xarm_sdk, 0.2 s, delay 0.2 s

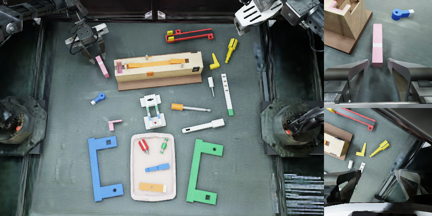R 274 -290 228, 10 4 -99, 51 -86 2, 61. L 254 208 23, -63 -32 -71, -46 89 1, 32. Camera -180 -17 993, 25 -1 -97, 1 -100 1
right.set_servo_cartesian([273.6, -289.7, 227.5, 179.0, -5.9, 30.5])
right.set_gripper_position(850)
left.set_servo_cartesian([254.2, 207.8, 23.5, 179.5, -44.8, -152.2])
left.set_gripper_position(442)

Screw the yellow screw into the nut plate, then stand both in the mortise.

right.set_servo_cartesian([273.5, -289.6, 227.3, 179.0, -5.8, 30.6])
left.set_servo_cartesian([254.4, 207.3, 24.2, 180.2, -44.7, -153.1])
left.set_gripper_position(0)
